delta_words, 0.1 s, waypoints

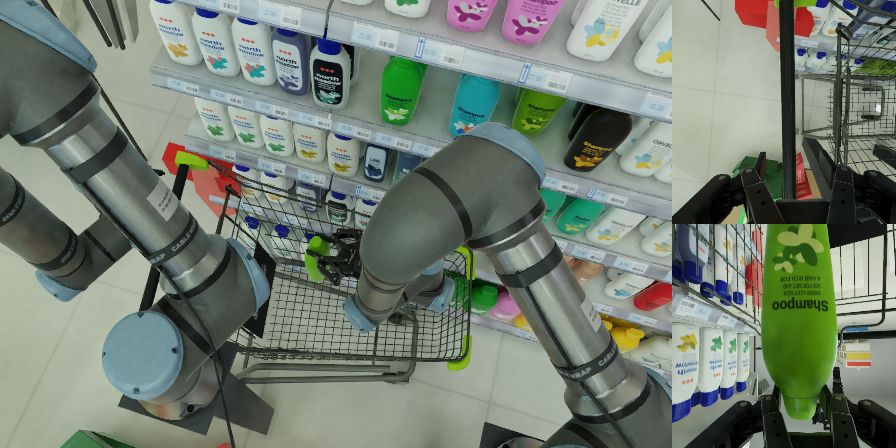R -46 1215 454, -87 22 44, -45 0 -89, 42. L -423 1178 472, 0 100 3, 99 0 -14, 62. Camera 1022, 0 92 38, 100 0 0

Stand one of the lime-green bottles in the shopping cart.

R left 44 down 113 near 15 ccw 10 close 39 L right 0 close 1
